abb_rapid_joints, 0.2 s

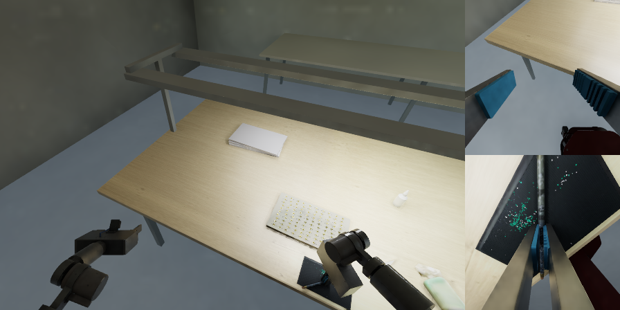R joints 122 -92 60 48 15 -77 -80, 341 -319 17, 0 1 -100, -97 -24 -1, 5. L joints -78 -88 105 -101 18 44 -23, 465 384 143, 74 2 -68, 1 -100 -1, 74. Torso joints 305. Base. Camera 58 1 864, 74 1 -67, 1 -100 -1
T_ROB_R: MoveAbsJ [122.2,-91.8,60.0,47.9,14.7,-77.2,-80.1], vmax, fine, tool0;
T_ROB_R: g_MoveTo 4.9;
T_ROB_L: MoveAbsJ [-78.1,-87.7,105.0,-100.9,18.4,44.0,-23.1], vmax, fine, tool0;
T_ROB_L: g_MoveTo 74.0;
Set_torso [305.0];
Set_base [0.0,0.0,0.0];

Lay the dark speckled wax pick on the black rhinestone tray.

T_ROB_R: MoveAbsJ [122.2,-91.8,60.0,47.6,14.7,-77.0,-80.1], vmax, fine, tool0;
T_ROB_R: g_MoveTo 0.0;
